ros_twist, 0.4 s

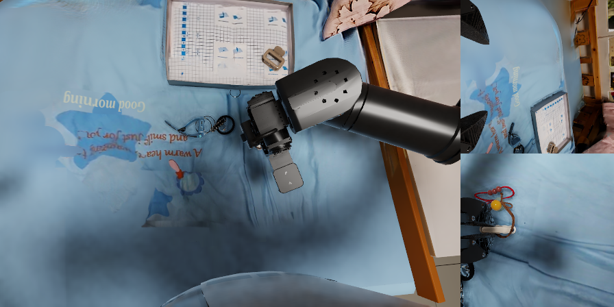R 355 -90 52, 20 -10 -97, -30 94 -16, 8. L 268 431 280, 75 -35 -57, -40 -92 4, 92. Camera 157 41 680, 24 -9 -97, -7 -99 8

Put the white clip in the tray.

right_twist: {linear: {x: 0.072, y: 0.024, z: 0.078}, angular: {x: 0.36, y: -0.29, z: 0.06}}
right_gripper: {position: 0.000}
left_twist: {linear: {x: 0.000, y: 0.000, z: 0.000}, angular: {x: 0.00, y: 0.00, z: 0.00}}
left_gripper: {position: 0.092}
